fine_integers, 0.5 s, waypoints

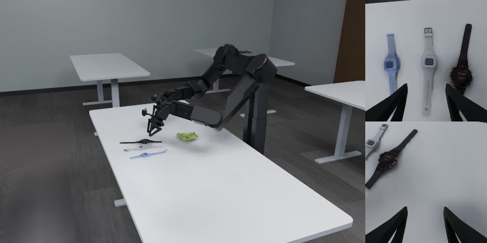R 462 -261 103, 64 16 -75, 24 -97 0, 52. L 567 -25 98, 55 -4 -84, -8 -100 0, 54. Camera 1017 1669 801, -34 -88 -34, -93 36 0
46183,-26051,10283,-28414,-3464,-10727,5161,56694,-2506,9808,29856,-1257,8936,5384

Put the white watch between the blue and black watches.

46182,-26044,10270,-28418,-3465,-10719,5313,55987,-2857,11289,29574,-1606,9282,5448
